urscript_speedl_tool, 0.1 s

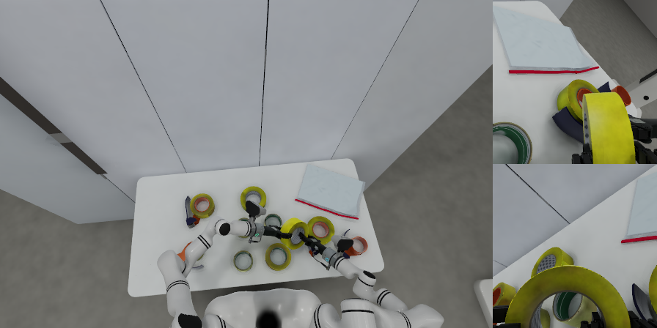R 242 1284 274, -51 58 64, 78 62 6, 28. L 146 1222 275, 78 62 6, 53 -62 -58, 47. Camera 1397, -1 90 45, 100 2 0

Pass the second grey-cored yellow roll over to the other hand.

speedl(in_tool([-0.006, 0.003, 0.001, -0.03, 0.00, 0.00]), a=5) # right
rq_move(19) # right
speedl(in_tool([0.000, 0.001, 0.004, 0.03, -0.01, 0.01]), a=5) # left
rq_move(243) # left
